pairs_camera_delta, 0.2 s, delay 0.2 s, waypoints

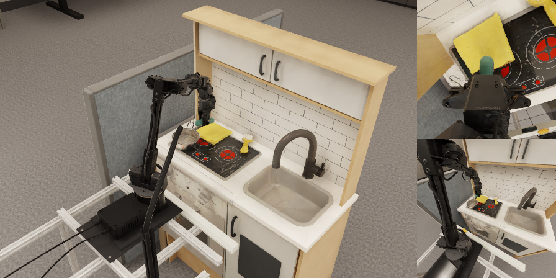R -15 -65 1464, 2 79 61, 36 57 -74, 23. Camera 887, 0 -80 -60

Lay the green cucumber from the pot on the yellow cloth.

position x=+30 y=+22 z=+35 rotation rx=-1.1 ry=-1.4 rz=-0.8 grip=-10
